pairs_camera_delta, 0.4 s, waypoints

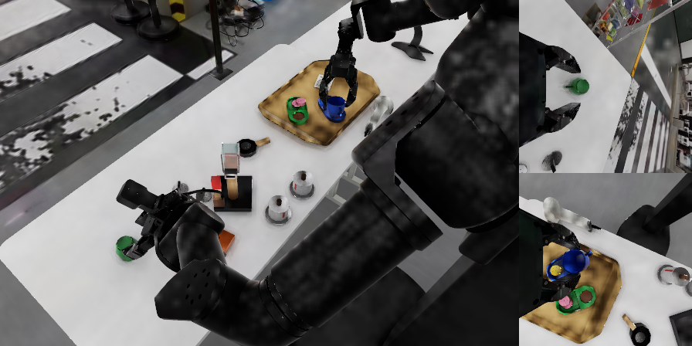R 259 -237 1234, 1 72 69, -96 -17 20, 60. L -321 164 933, -69 35 63, 17 -77 61, 74. Camera 918, 0 -62 -79

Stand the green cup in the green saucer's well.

R: position x=+20 y=-10 z=+30 rotation rx=+8.1 ry=-3.3 rz=-2.5 grip=-41 | L: position x=-1 y=-1 z=+0 grip=+1
